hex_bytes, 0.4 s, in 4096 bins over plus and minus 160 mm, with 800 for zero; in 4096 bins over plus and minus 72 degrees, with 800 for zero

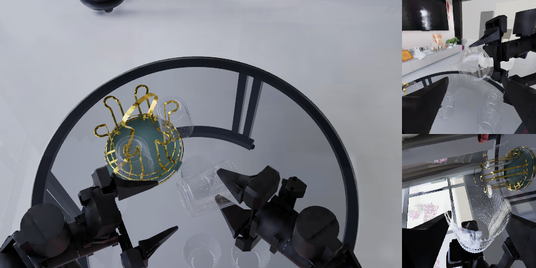R 36 678 260, -74 14 66, -2 97 -22, 71. L -67 672 222, 90 13 41, 42 -1 -91, 82. Camera 952, 0 88 47, 100 0 0

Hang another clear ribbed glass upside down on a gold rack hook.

7FC7F87F781B7F87FA5FF85781F9088008008010C7
